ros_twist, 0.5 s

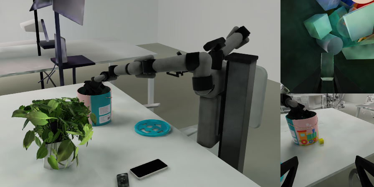R 402 -224 254, 78 61 -15, 62 -79 -1, 89. L 679 235 149, 49 30 -82, -85 -4 -52, 14. Camera -660 1527 845, 55 -76 -34, -81 -59 0

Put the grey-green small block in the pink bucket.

right_twist: {linear: {x: 0.000, y: 0.000, z: 0.000}, angular: {x: 0.00, y: 0.00, z: 0.00}}
right_gripper: {position: 0.089}
left_twist: {linear: {x: -0.003, y: 0.030, z: 0.030}, angular: {x: 0.01, y: -0.03, z: 0.06}}
left_gripper: {position: 0.025}
